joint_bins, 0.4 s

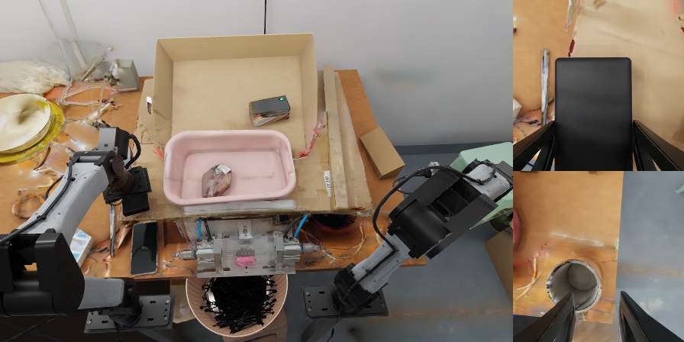R joints -60 99 70 -56 -20 -62, 212 -525 137, 34 9 -94, 7 -100 -7, 41. L joints -1 76 56 -51 -5 -16, 288 276 174, 33 8 -94, 26 -96 1, 67. Camera -178 -35 910, 57 -3 -82, -5 -100 0

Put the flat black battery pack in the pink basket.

128 128 128 128 128 128 104 91 138 193 73 150 194 67
